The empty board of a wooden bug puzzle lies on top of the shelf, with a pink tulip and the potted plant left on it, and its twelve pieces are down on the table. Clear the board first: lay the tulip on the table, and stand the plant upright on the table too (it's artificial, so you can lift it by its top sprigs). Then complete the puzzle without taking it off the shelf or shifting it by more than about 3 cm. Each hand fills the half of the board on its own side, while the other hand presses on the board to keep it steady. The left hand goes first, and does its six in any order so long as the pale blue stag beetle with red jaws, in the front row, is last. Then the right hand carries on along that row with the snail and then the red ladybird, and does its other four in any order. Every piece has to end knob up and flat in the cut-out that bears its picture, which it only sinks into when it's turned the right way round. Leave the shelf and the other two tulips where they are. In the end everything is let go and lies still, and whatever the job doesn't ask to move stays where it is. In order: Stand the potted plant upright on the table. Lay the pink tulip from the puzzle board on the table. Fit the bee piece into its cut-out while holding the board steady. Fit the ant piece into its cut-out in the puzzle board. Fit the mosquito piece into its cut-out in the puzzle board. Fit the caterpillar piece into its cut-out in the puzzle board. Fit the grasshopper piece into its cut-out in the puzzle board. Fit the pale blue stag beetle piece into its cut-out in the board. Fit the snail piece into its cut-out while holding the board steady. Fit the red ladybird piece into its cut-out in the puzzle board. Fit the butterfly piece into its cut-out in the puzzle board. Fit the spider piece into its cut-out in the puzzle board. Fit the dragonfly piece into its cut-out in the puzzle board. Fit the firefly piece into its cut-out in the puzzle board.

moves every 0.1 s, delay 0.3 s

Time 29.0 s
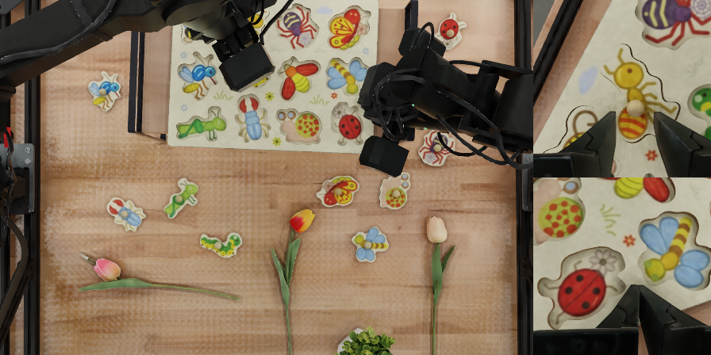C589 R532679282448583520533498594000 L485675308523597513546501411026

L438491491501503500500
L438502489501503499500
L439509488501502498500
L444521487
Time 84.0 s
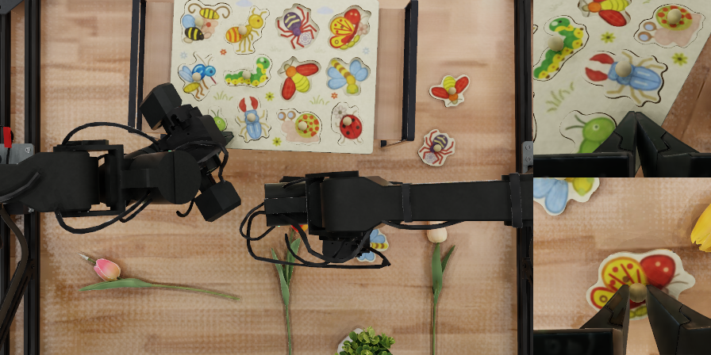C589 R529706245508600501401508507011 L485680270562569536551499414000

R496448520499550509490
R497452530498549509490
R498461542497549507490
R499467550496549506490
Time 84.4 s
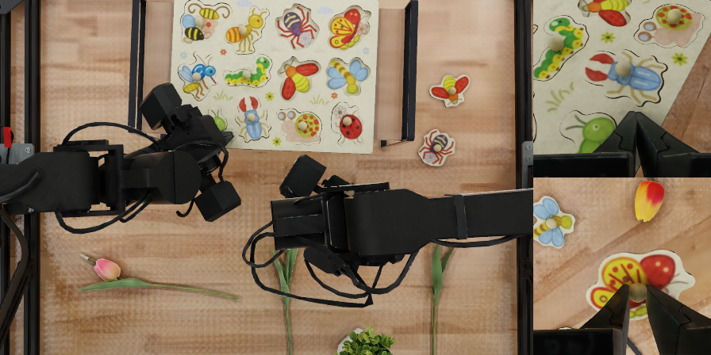C589 R526684245497600505420495560011 L485680270562569536551499414000

R501477558495550505490
R502484563495549505490
R503494565494549504490
R504500567493549504490
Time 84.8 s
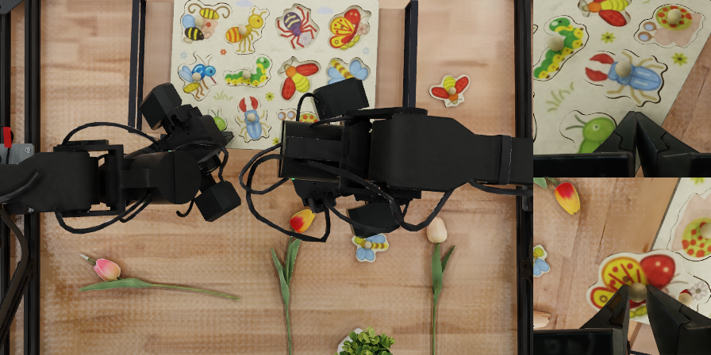C589 R525669263493600506477493597011 L485680270562569536551499414000

R506507563492549504490
R506511560492549504490
R506514549491546504490
R505514542491544504490
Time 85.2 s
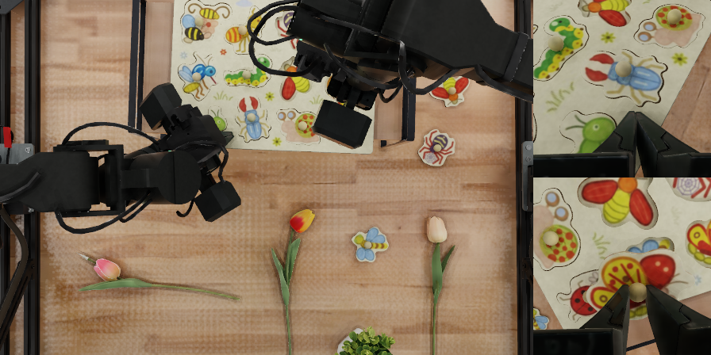C589 R526667290491600504545501589011 L485680270562569536551499414000

R502514522495525503490
R500514507499508501490
R499508499
hold
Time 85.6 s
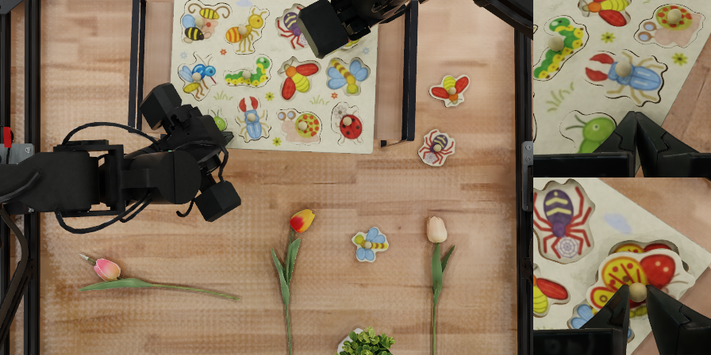C589 R528673309488599499588511546011 L485680270562569536551499414000

hold
hold
hold
hold
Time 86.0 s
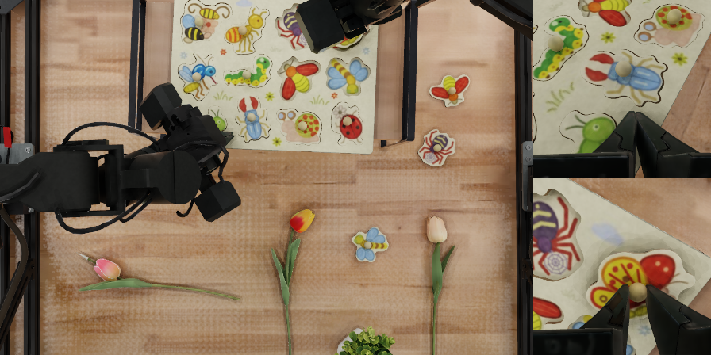C589 R528676309488599499589511544011 L485680270562569536551499414000

R500500499
R500501498500501501490
R501503498
R500503499
R500503500
R500503500
R500504499
R500504500
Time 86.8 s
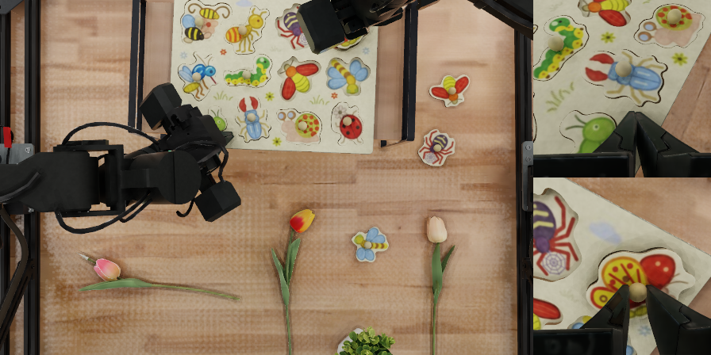C589 R528677309487599499589512543011 L485680270562569536551499414000

R500504500
R500502500
hold
hold
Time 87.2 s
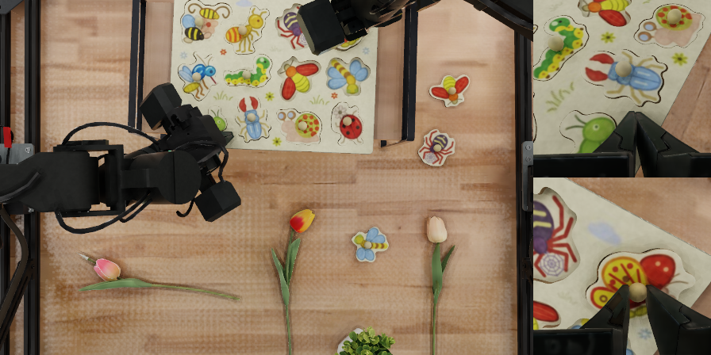C589 R528678309487599500589512543011 L485680270562569536551499414000

R501502500
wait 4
R500498499499500501490
R499495498
R500496499
R500497499
R500500500
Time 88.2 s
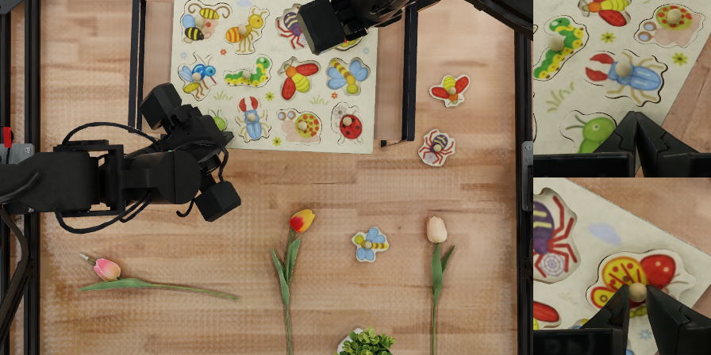C589 R528678309486599499589513543011 L485680270562569536551499414000

R499502500
R500502500
R500503501
hold
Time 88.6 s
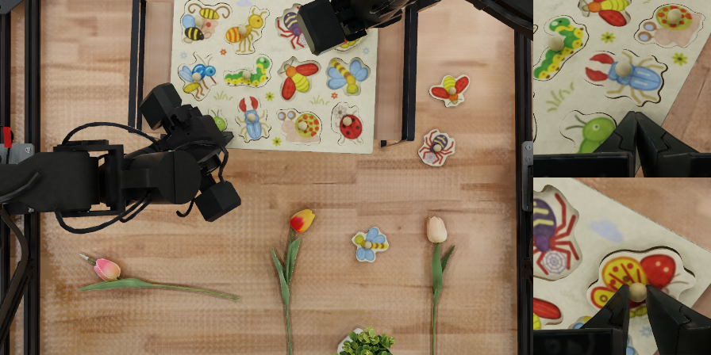C589 R528678308486599498589513543011 L485680270562569536551499414000

hold
hold
hold
R500499500500500500516
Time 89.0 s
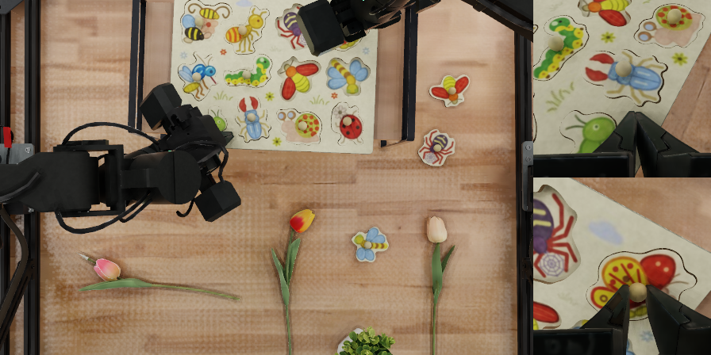C589 R528679308486599499589513543011 L485680270562569536551499414000

R500499500500500500516
R500494500500500500513
R501491500
R511484493502502498500
R522479485503504497500
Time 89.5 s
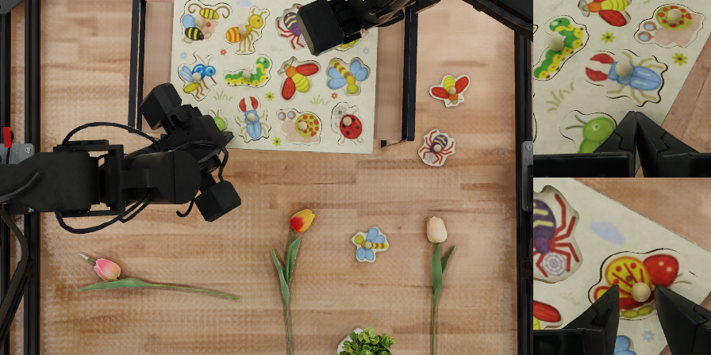C589 R528678308486599498589514543025 L485680270562569536551499414000

R534477475505506495500
R540478470507507494500
R544485466508508494500
R547491463509507495500
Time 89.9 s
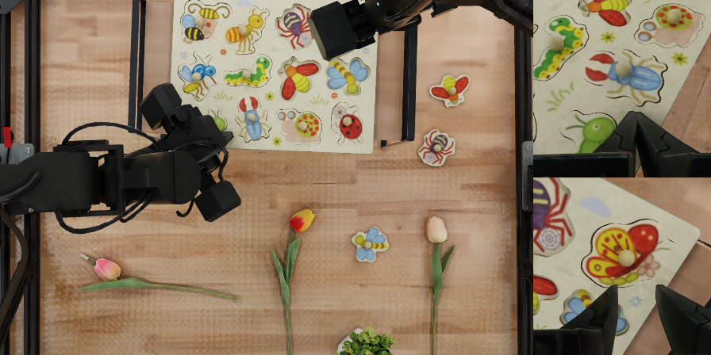C589 R534672304489599501591509540025 L485680270562569536551499414000

R545502461509506496500
R542509462509504497500
R536522464509502498500
R531529465509500499500
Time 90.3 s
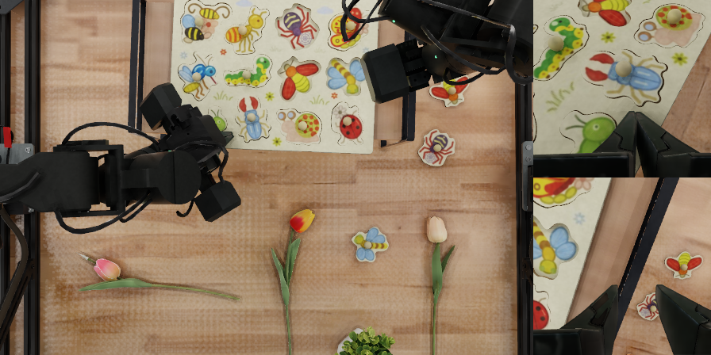C589 R552667290498599514595498532025 L485680270562569536551499414000

R524540468507497498500
R519547470506495498500
R512550475506494498500
R507551477505494499500
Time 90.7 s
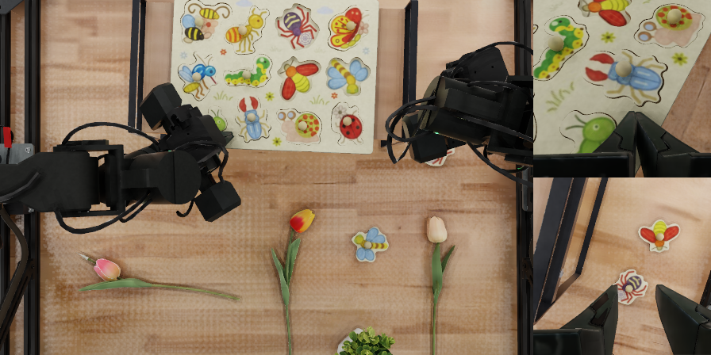C589 R566676276501597526595491530025 L485680270562569536551499414000

R504546483504495500500
R502542488503496500500
R500529497502498500500
R499520503
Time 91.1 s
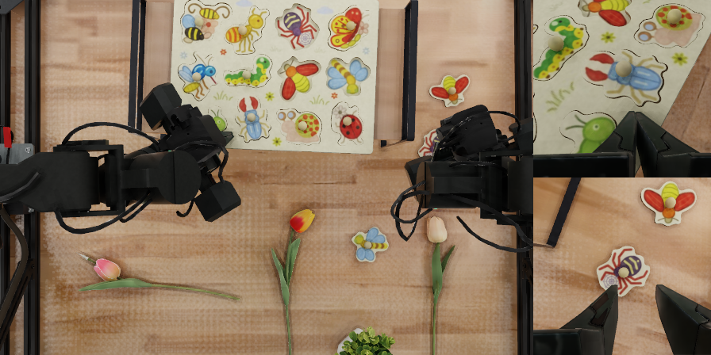C589 R572696266501594533592486536025 L485680270562569536551499414000

R499509504
R499502502
hold
hold
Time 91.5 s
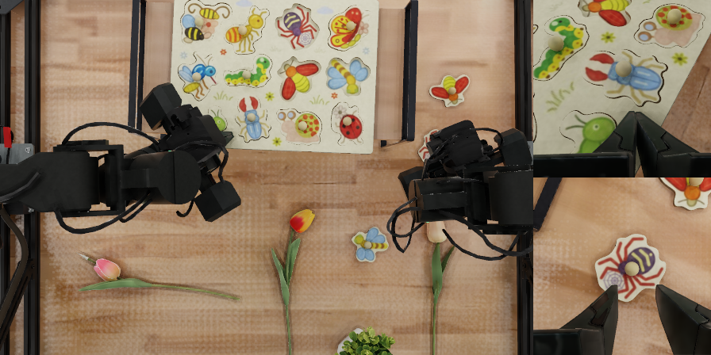C589 R572707265501594535591485538025 L485680270562569536551499414000

hold
hold
hold
hold
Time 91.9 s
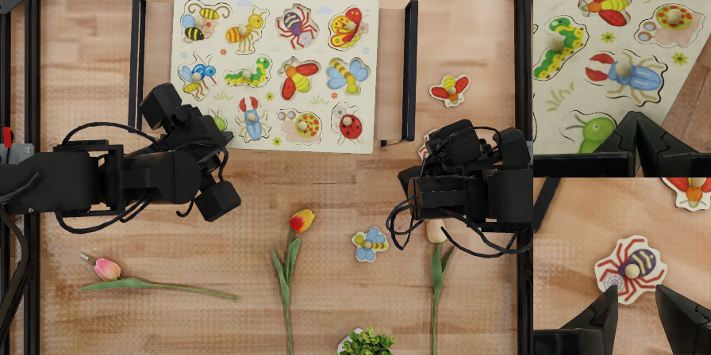C589 R572708265500594535591485539025 L485680270562569536551499414000

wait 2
R500508503
R501517506
R500520507
R499518506
R500514505
R500510504
R501506502500501500481
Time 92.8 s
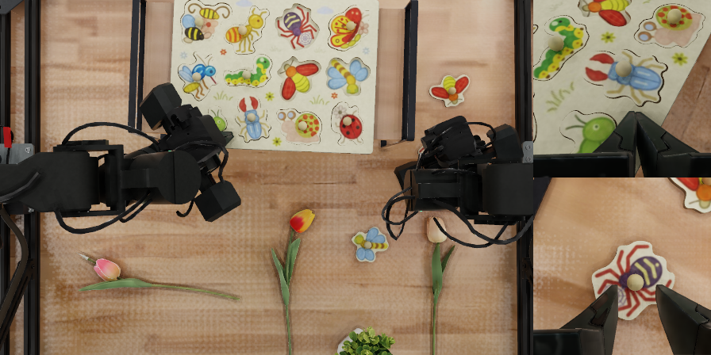C589 R572713267500594535591485538025 L485680270562569536551499414000

R501502500500501500481
R502501500501500500489
R502501499
R501502499
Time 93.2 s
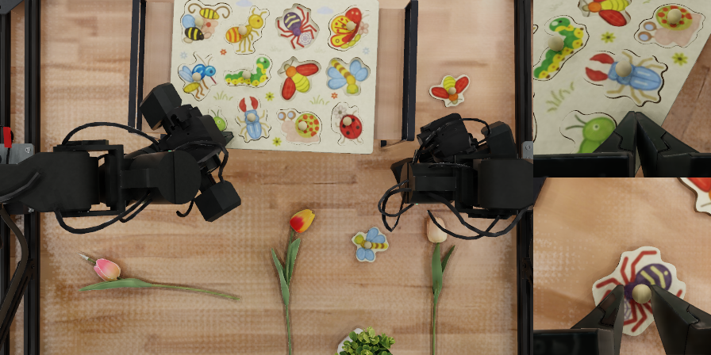C589 R571716269499593536591486538015 L485680270562569536551499414000

R502502499
R501495499
R502490500
R502474503500498501490
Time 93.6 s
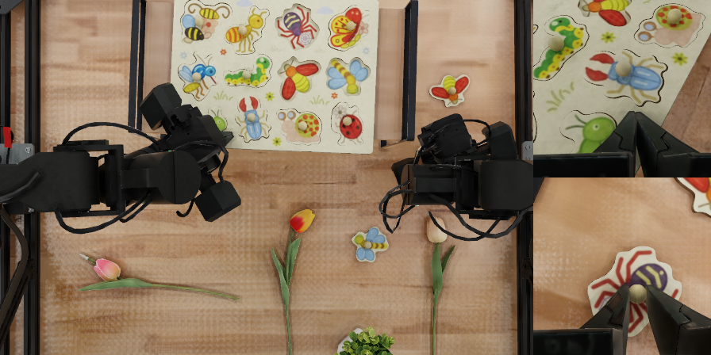C589 R571716269499593537591486538011 L485680270562569536551499414000

R503461505500496502490
R502448509500494503490
R501442512501492504490
R494436516502489505490
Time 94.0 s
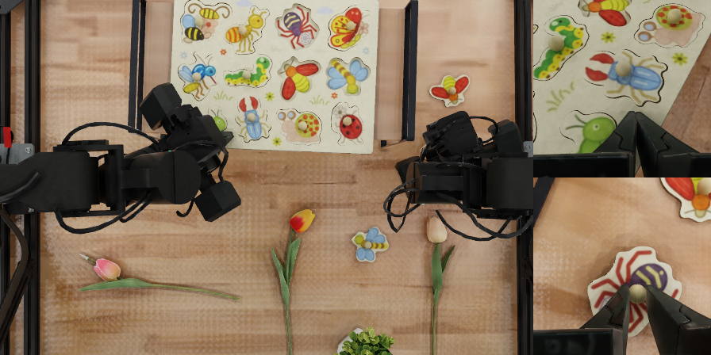C589 R572710269498593536591487539011 L485680270562569536551499414000

R489435518502487504490
R479439521502483501490
R471444524502480498490
R461454528502477495490
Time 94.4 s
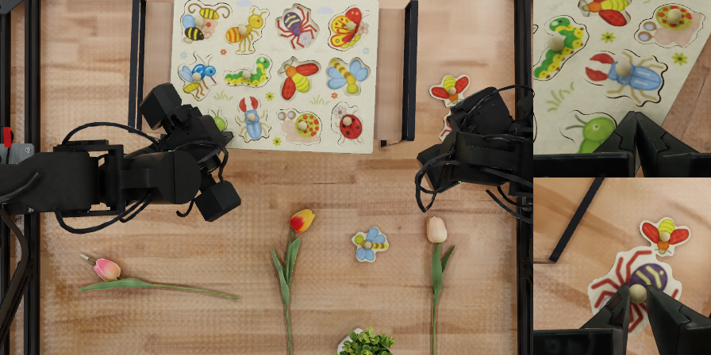C589 R571686274490593536586490550011 L485680270562569536551499414000

R454463530501475493490
R445476532500472494490
R440485533499470495490
R437499533499470496490
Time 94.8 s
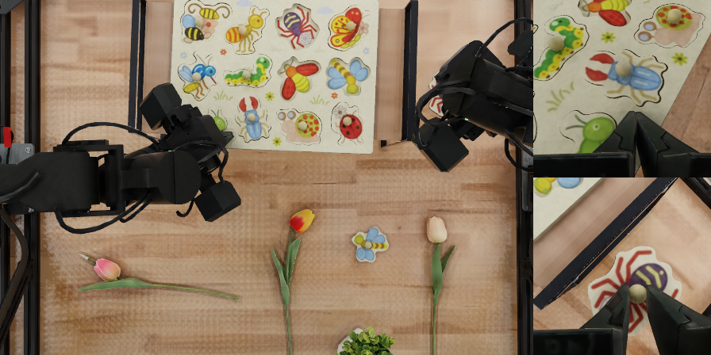C589 R558666284483593533568487572011 L485680270562569536551499414000

R437507532500471498490
R440515529500473500490
R443518527501474502490
R453521522501479503490
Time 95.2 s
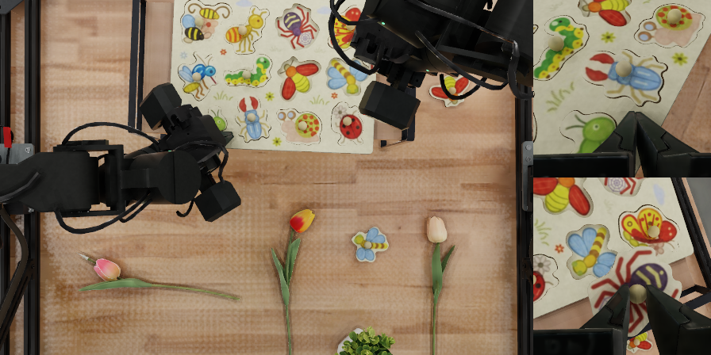C589 R533662297477595523532485593011 L485680270562569536551499414000

R462522518501484504490
R479519509501492503490
R493516503501497501490
R500508500
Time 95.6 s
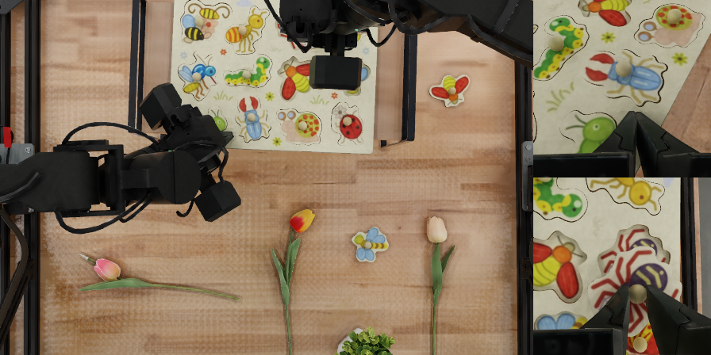C589 R513671307469594515501485599011 L485680270562569536551499414000

hold
hold
hold
hold
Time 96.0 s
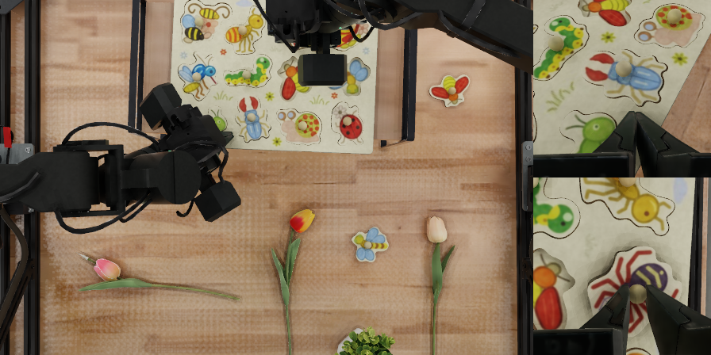C589 R509676309467593513497485599011 L485680270562569536551499414000

R499500499500501501490
R499501498499502501490
R500503499
R500503500
R500504500
R499503499
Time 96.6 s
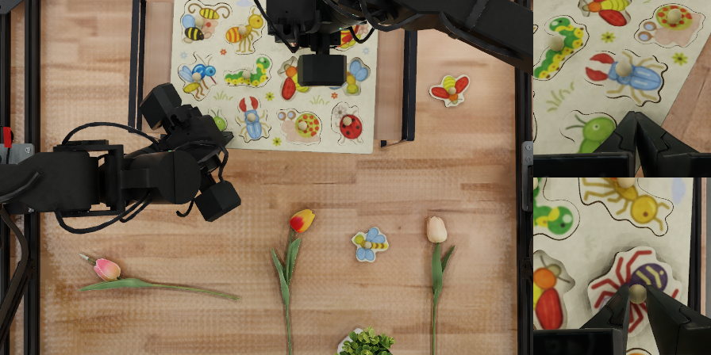C589 R509677309466593514498485599011 L485680270562569536551499414000

R500505500
R500504501
R500502500
hold
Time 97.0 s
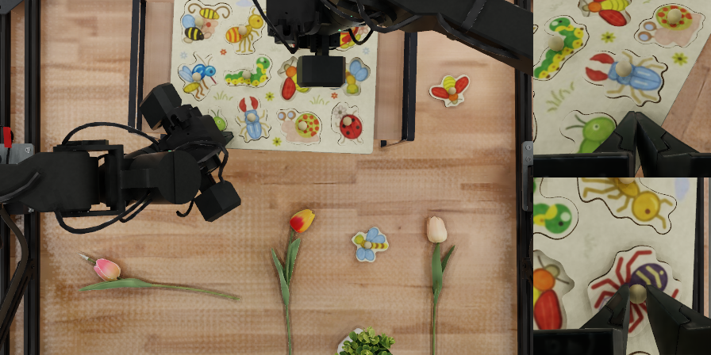C589 R509678308466593514499485599011 L485680270562569536551499414000

hold
hold
hold
R500500500500500500516
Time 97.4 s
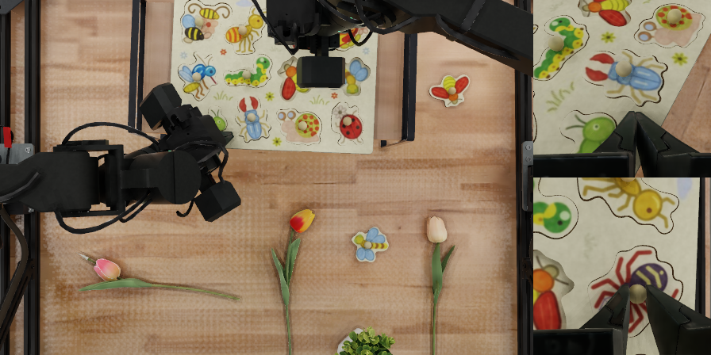C589 R509679308466593514499485599011 L485680270562569536551499414000

R500500499500500500516
R500494499500500500513
R501491500
R502486491502490498500
R503484482505481497500
R505484470508469495500
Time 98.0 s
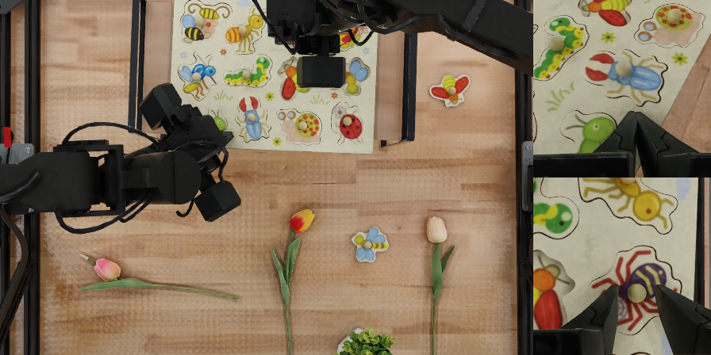C589 R509677308466593514499485599025 L485680270562569536551499414000

R506484463509463494500
R509488456509456492500
R511492451509453492500
R513498446507452492500
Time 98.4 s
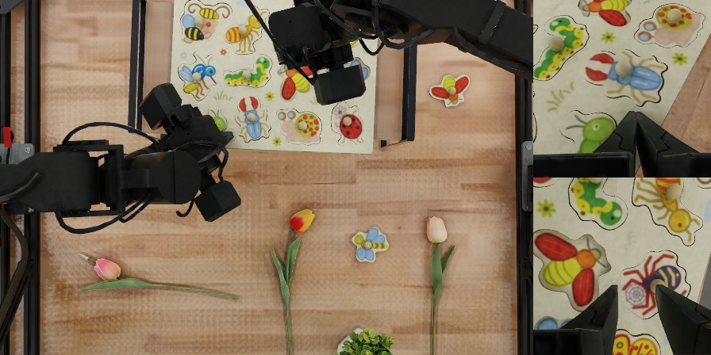C589 R511671300467594510468479593025 L485680270562569536551499414000

R514502445506452492500
R515508445504452491500
R516512444503451491500
R517520445502451490500
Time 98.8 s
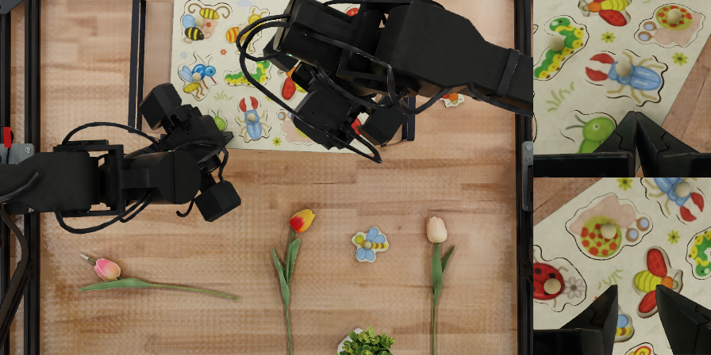C589 R516669280474597500417477551025 L485680270562569536551499414000

R518523446501451491500
R518527449500451491500
R518531451500451490500
R519535456500451491500
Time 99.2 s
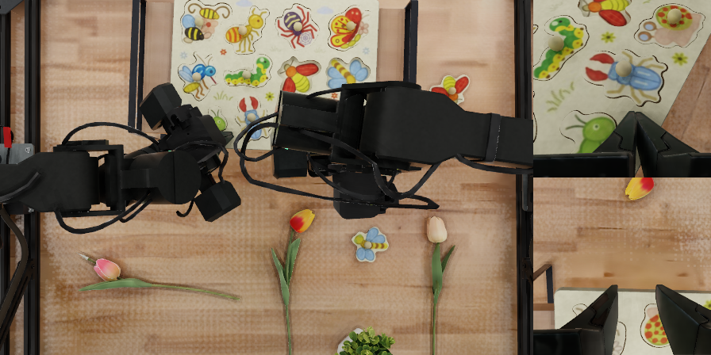C589 R523675258490599490402488485025 L485680270562569536551499414000

R519536459499451492500
R517536465498454493500
R515536469498456494500
R514533476498464495500
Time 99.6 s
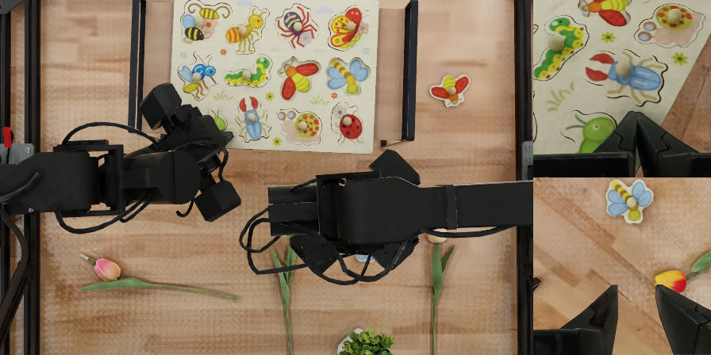C589 R531687239511599488433498426025 L485680270562569536551499414000

R513530481498470496500
R508523490499484498500
R505519497500495500500
R502510501
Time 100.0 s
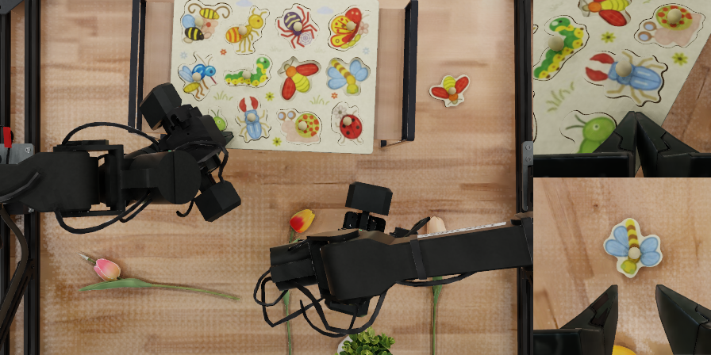C589 R537701227523597494484498401025 L485680270562569536551499414000

R500503500
hold
hold
hold
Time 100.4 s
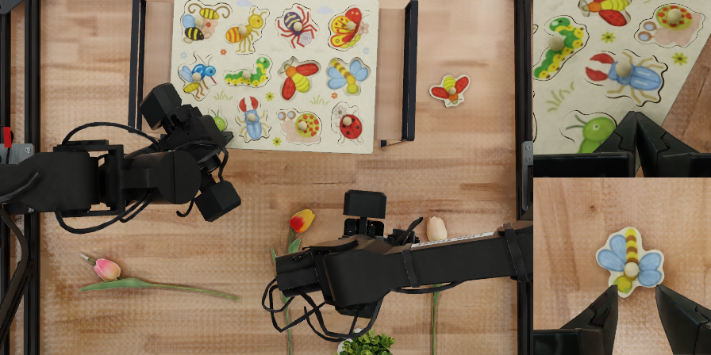C589 R539707226525597496492498400025 L485680270562569536551499414000

hold
R502509500
R506519500500501500500
R507522501
R506520500
R505514500
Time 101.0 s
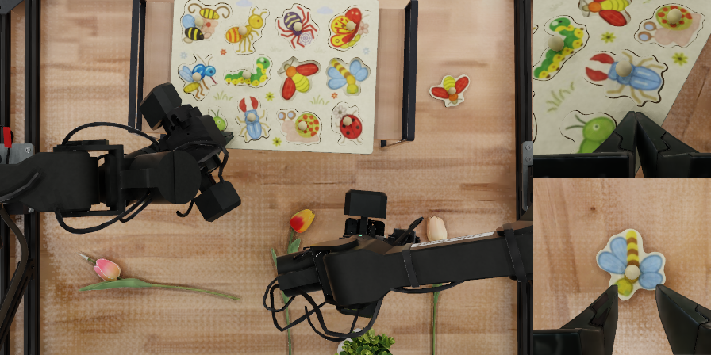C589 R540709226525597496492498400025 L485680270562569536551499414000

R503511500
R501505500500500499481
R501502500500501499481
R501501500500501500489
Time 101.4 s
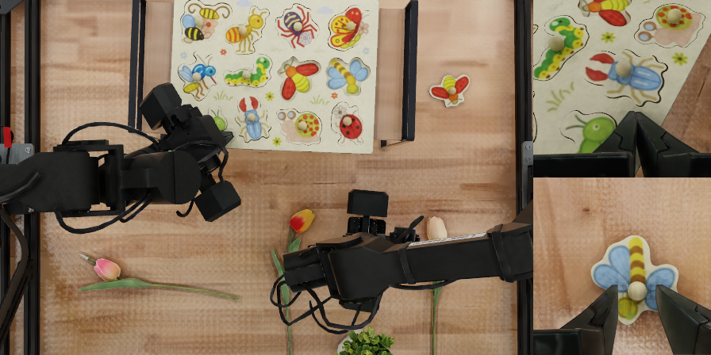C589 R542716226524597496492498400025 L485680270562569536551499414000

hold
hold
hold
R501496500
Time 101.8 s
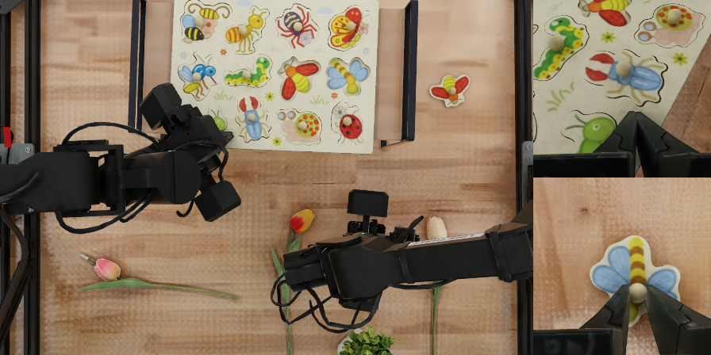C589 R542717226524597496491498400011 L485680270562569536551499414000

R501490500
R498481504501512500490
R494475508502524502490
R493471514503538502490
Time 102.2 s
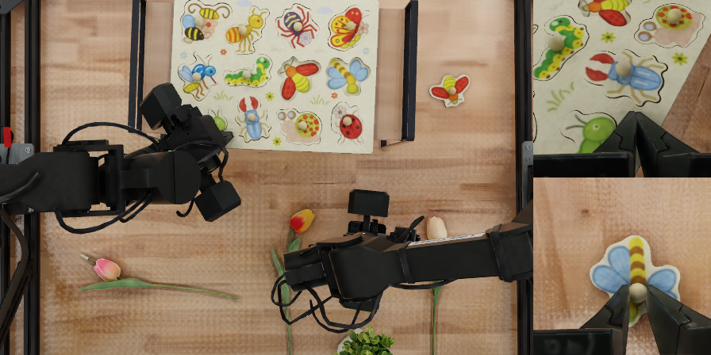C589 R543716226525597496491498400011 L485680270562569536551499414000

R493468517504544502490
R491464520504548503490
R490463522504549504490
R490462524504550505490
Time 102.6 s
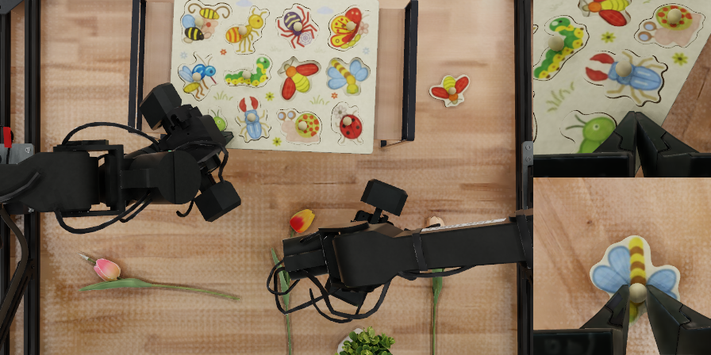C589 R541707230521597491455502411011 L485680270562569536551499414000

R490461526504550505490
R491462528503549506490
R491463530503549507490
R492465532502549507490
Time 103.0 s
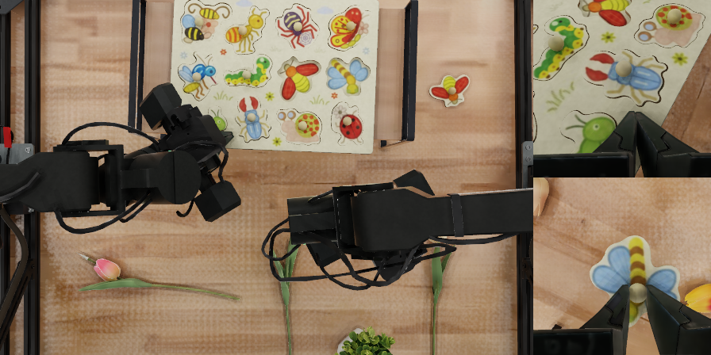C589 R536692239509599488408503460011 L485680270562569536551499414000

R492467533502549508490
R493471535501550508490
R494475536501550507490
R494481536500549507490
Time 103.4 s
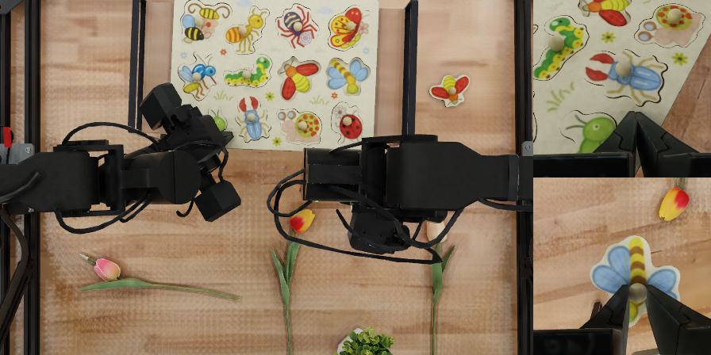C589 R533678251493599492404496528011 L485680270562569536551499414000

R495483537499549507490
R496488535498549508490
R497492535498549507490
R497498533497549507490
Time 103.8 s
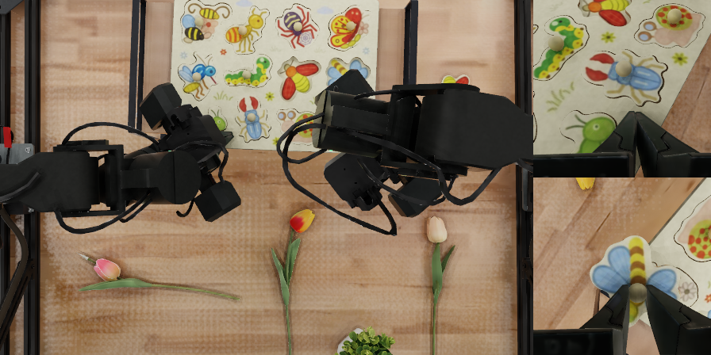C589 R530670265483598503445488582011 L485680270562569536551499414000

R498501532496550507490
R499507529496548507490
R499510525495546507490
R500512520495539506490
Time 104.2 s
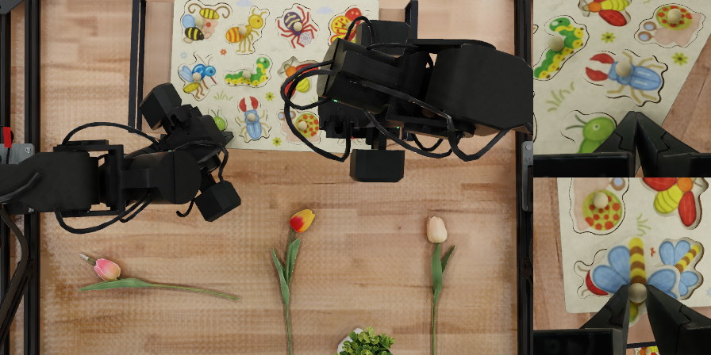C589 R528668279480597514511488599011 L485680270562569536551499414000

R499514516496532505490
R499514508498517503490
R499514502500505501490
R499508500
